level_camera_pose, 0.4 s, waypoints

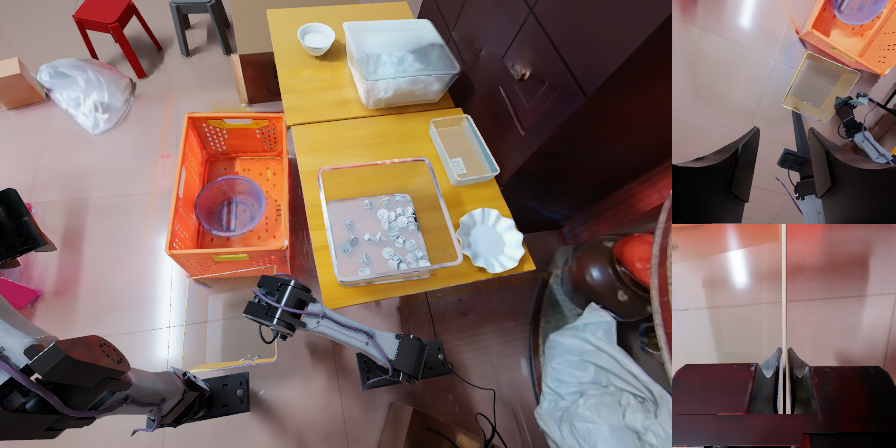R -118 1168 205, -18 85 49, 98 16 8, 6. L -475 565 195, -21 91 36, 86 -1 51, 54. Camera 844, 7 90 42, 100 -8 0
R470792301482585549598516508006 L381641299479591536586499551054

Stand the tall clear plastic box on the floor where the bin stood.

R478810299487587548599513504000 L381641299479591536586500550054
